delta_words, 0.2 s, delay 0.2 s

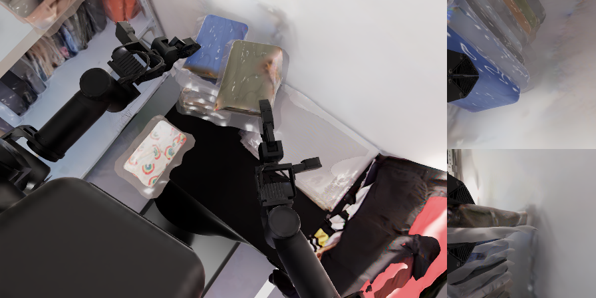R 113 728 254, -12 7 99, 2 100 -7, 42. L -88 762 466, 60 57 56, 42 -82 38, 0. Camera 1044, 0 98 18, 100 0 0

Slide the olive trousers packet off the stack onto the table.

R right 27 up 10 near 100 tipnear 2 cw 3 tipleft 1 close 14 L right 0
